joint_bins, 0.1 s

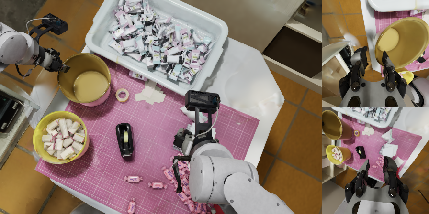R joints -19 -61 19 -110 -21 52 71, 413 6 269, 34 34 -88, 39 -90 -19, 40. L joints 41 -24 -32 -75 4 -3 -57, 441 447 124, 23 -16 -96, -8 -99 15, 39. Camera 288 20 1014, 20 10 -98, 46 -89 0

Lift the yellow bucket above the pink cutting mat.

128 128 128 128 128 128 128 85 128 130 127 127 127 128 127 85
